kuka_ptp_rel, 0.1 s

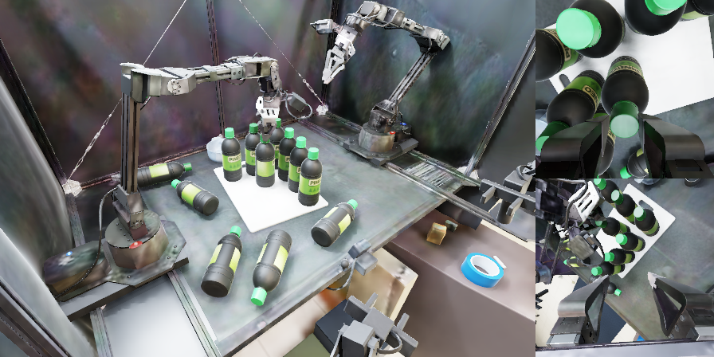R joints -10 -35 18 0 71 50, 46 -182 346, 9 57 -82, 52 -73 -44, 56. L joints 9 17 -14 2 86 38, 74 31 201, 4 2 -100, -87 50 -2, 28. Camera -570 479 604, 66 -47 -59, -58 -82 0

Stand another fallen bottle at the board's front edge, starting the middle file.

R: GRIP(56.2)
L: PTP_REL {A1 -1.76, A2 -0.59, A3 0.82, A4 -0.03, A5 -0.12, A6 -1.65}
L: GRIP(0.0)
